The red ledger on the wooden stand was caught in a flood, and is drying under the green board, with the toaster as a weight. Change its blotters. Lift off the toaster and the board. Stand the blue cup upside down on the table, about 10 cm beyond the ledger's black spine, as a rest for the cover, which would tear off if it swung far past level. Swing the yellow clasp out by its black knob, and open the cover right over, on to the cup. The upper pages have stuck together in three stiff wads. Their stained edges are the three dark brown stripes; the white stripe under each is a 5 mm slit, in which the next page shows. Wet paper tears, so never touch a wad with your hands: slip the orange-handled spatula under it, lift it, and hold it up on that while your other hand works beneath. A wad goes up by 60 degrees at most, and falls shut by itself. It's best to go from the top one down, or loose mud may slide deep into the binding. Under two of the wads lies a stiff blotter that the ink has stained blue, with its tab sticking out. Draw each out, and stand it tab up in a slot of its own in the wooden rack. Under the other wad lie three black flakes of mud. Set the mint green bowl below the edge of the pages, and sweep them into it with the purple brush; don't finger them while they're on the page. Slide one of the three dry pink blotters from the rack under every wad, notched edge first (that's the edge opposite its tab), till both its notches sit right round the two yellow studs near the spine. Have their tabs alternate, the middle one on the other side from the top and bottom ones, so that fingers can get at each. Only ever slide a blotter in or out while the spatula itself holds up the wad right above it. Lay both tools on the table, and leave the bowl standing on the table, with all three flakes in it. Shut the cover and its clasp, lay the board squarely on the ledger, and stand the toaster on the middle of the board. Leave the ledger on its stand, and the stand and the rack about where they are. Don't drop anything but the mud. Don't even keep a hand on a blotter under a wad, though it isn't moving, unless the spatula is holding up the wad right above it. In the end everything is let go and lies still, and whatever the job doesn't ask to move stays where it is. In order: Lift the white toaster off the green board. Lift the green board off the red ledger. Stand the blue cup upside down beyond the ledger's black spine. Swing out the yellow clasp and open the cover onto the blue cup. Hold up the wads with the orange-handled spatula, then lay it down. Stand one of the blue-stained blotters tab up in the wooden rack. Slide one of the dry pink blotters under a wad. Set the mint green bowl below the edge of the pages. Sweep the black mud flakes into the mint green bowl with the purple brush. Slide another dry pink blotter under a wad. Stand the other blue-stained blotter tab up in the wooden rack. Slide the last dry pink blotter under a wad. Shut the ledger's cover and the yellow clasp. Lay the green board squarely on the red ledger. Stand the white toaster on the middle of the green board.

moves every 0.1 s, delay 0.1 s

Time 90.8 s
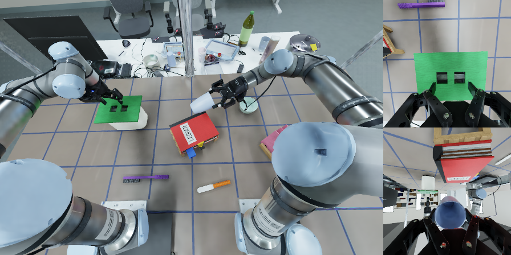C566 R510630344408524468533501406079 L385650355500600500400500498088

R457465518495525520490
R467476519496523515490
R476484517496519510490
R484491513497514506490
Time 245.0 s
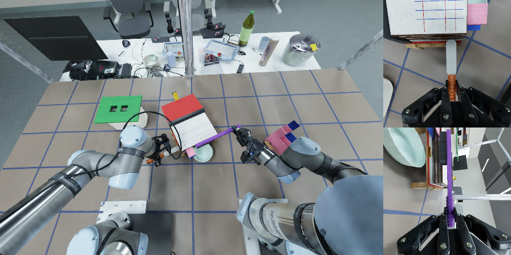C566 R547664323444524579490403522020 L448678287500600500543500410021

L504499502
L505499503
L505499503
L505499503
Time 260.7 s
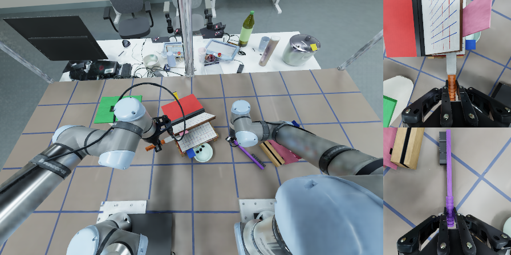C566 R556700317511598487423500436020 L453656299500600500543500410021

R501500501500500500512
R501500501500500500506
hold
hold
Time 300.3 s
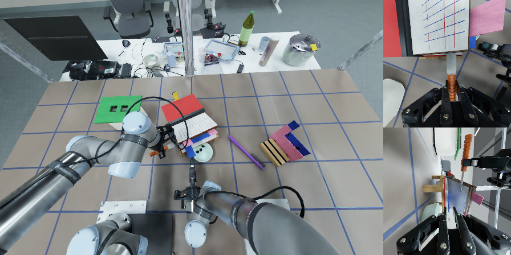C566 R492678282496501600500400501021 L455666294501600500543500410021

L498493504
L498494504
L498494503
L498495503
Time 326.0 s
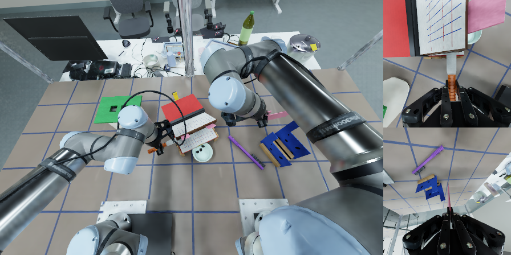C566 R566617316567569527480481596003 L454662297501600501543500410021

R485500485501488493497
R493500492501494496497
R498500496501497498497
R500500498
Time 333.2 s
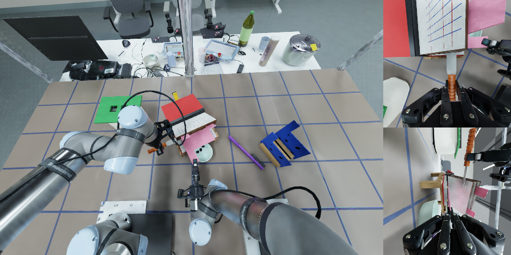C566 R495677283494501600500400501003 L454662297501600501543500410021

R500503502
R500502501
hold
hold
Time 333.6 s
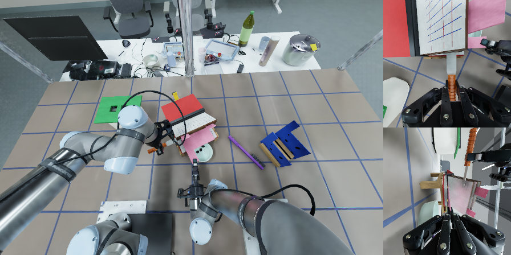C566 R495677284494500600500400500003 L454662297501600501543500410021

hold
hold
hold
hold
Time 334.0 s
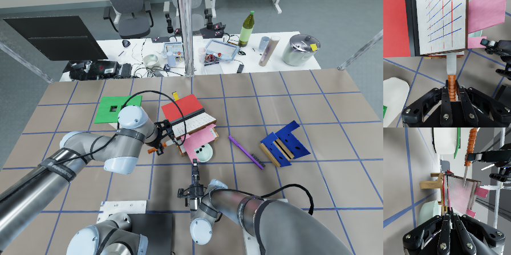C566 R495678284494500600500400500003 L454662297501600501543500410021

hold
R498500503
R496500505
R496500505
R494500507
R495500507
R495500508
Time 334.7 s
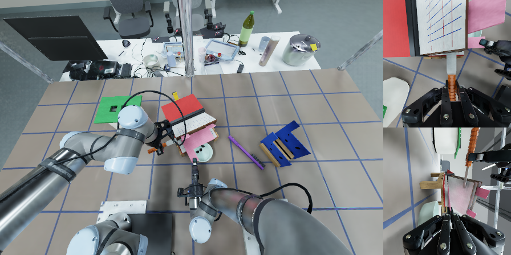C566 R495678285494500600499400500003 L454662297501600501543500410021

R495500508
R495500508
R495500508
R496500507
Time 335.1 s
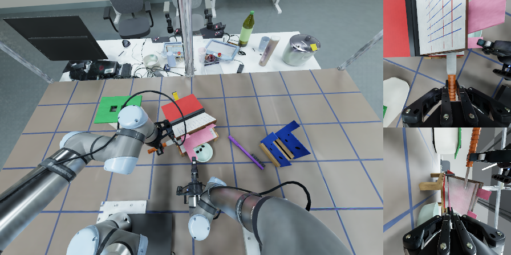C566 R494678287494500600499400500003 L454662297501600501543500410021

R496500506
R496500506
R497500505
R497499505
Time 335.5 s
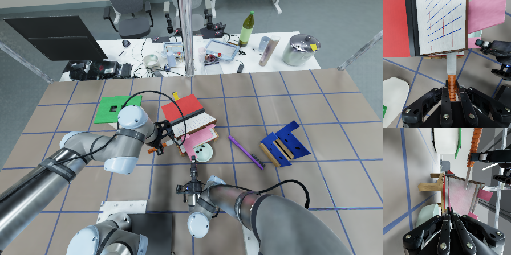C566 R493678288494500600499400500003 L454662297501600501543500410021

R497499505
R497499504
R497500504
R497500504
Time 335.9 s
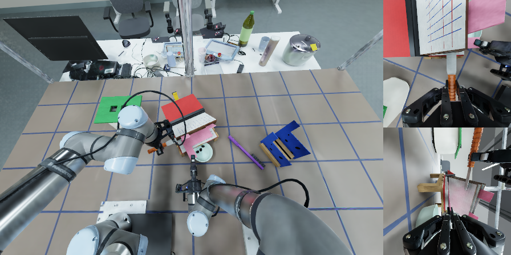C566 R493678289494500600499400500003 L454662297501600501543500410021

R497500504
R497500504
R497499504
R497499505
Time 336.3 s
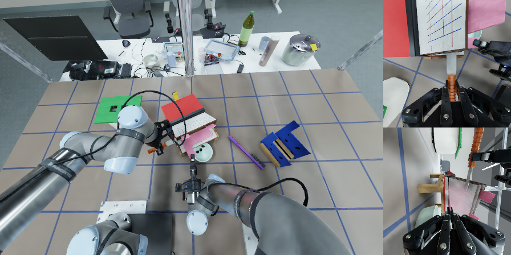C566 R492678290494500600499400500003 L454662297501600501543500410021

R497499504
R498499503
R498500502
hold
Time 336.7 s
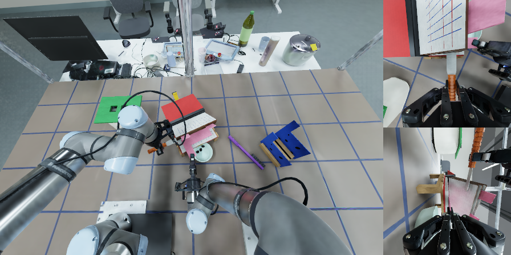C566 R492678291494500600499400500003 L454662297501600501543500410021

hold
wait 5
R500499500500500500518
R500500500500500500518
R500500500500500500518
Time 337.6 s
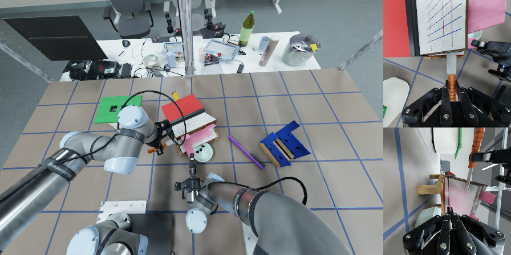C566 R491678291494500600500400500003 L454662297501600501543500410021

R501500500500500500518
R501500500500500500506
hold
hold
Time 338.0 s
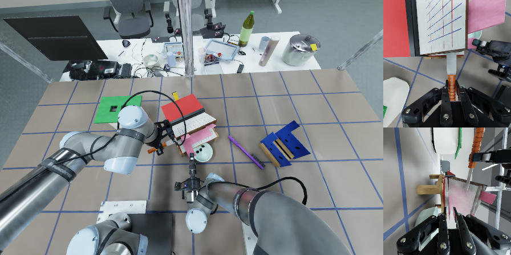C566 R491678291494500600500400500021 L454662297501600501543500410021

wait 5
R501499494 L501503498
R502499488499500500500 L502505497
R503499482 L503508495501500499490
R503499478 L503510494
R504499477 L504511493501500498490
R504499476 L504511493
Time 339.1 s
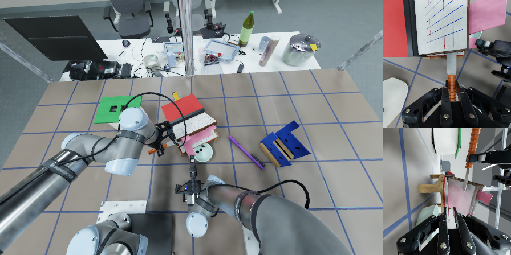C566 R492678288494500600500400500021 L454664296502600501543500410021

R504499480499500500500 L503509494
R508498488497500500500 L502509494
R512497496496500500500 L501509494
R516495502495500500500 L500509494
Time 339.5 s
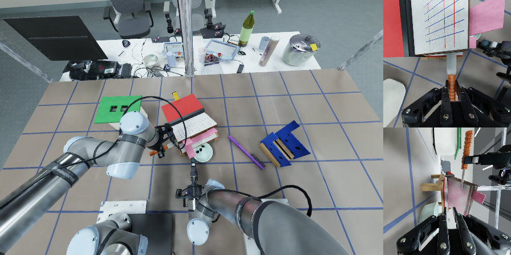C566 R493678283494501600500400501021 L455666294503600502543500410021

R519494506494500500500 L500509494
R520494508494500499500 L500509494
R521494509493500499500 L500509494
R521494509493500499500 L500510494
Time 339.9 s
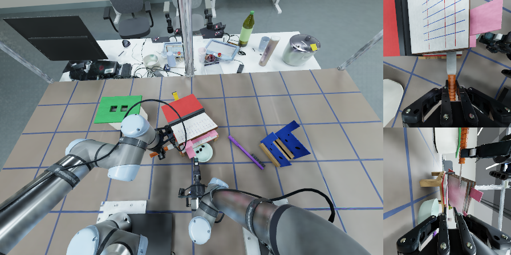C566 R498676284494506600500400506021 L455668293503600502543500410021

R519494508494500499500 L500509495
R519494508494500500500 L499509495
R519494509494500500500 L498509496
R520494509494500500500 L497509496
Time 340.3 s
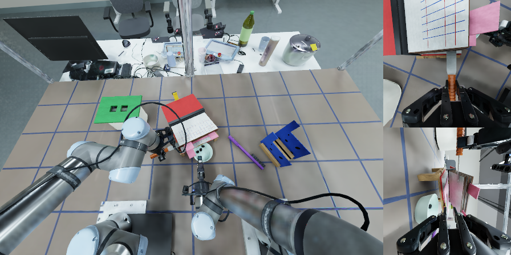C566 R502675286494511599499401511021 L455670292503600502543500410021

R521494510494500500500 L497510496
R521494510494500499500 L496510495
R521494510494500499500 L496510495
R521494510493500499500 L496510495
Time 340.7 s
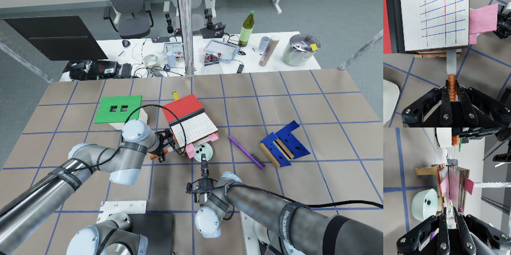C566 R507673289494516599499401516021 L454672291503600502543500410021

R519494509494500499500 L496509496
R519494509494500500500 L497510496
R520494509494500500500 L497511497
R520494509494500500500 L497512497
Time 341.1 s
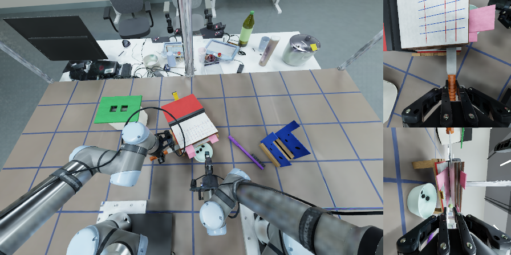C566 R512671291494521598499402521021 L453674290503600502543500410021

R521494509493500500500 L497513498
R521494509493500499500 L497513498
R521493510493500499500 L497513498
R521493510493500499500 L497513498
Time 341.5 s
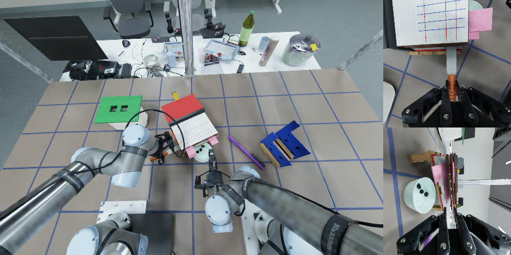C566 R517670294494526596499403526021 L452677289503600502543500410021

R519494509494500500500 L497512498
R520494509494500500500 L496509497
R520494509494500500500 L494506496
R520494509494500499500 L492503496
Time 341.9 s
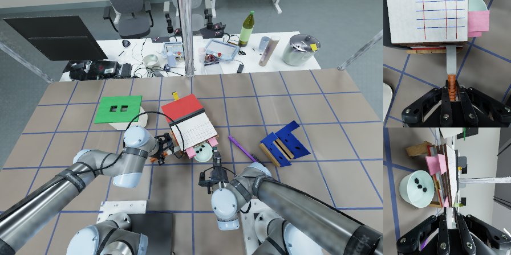C566 R522668296495531595498405531021 L452680289503600502543500410021

R521494509494500499500 L491502495
R521494509494500499500 L491501495
R521493509493500499500 L490500495
R521493510493500499500 L490500495
